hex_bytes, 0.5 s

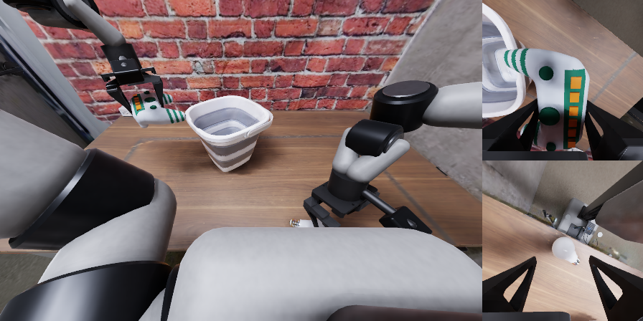R 212 325 128, 13 96 -23, -88 0 -47, 89. L -244 186 360, 11 98 -16, -85 1 -53, 66. Base. Camera 432, 1 73 69, 100 -1 0

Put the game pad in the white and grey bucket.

80080080080080080001E8C752F8118118687DF5478008007FD
